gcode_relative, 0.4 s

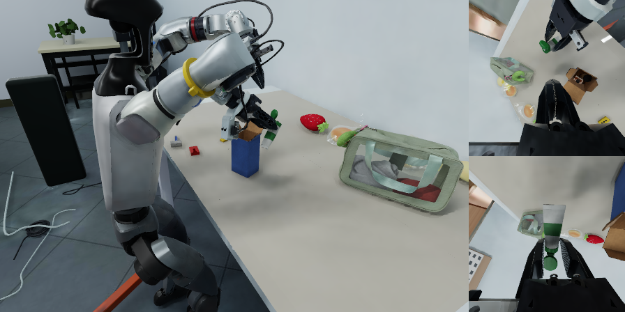R 300 -115 201, 71 -26 -65, 4 94 -33, 24. L 324 -21 279, 8 -58 -81, -72 53 -45, 0. Camera -60 -638 483, 38 77 -50, 90 -45 0

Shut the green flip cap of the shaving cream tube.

T1 G91 G1 X20.4 Y25.3 Z29.4 A-6.7 B-6.2 C12.6 S21.2
T2 G91 G1 X2.0 Y1.7 Z20.1 A-7.4 B2.6 C3.8 S0.0
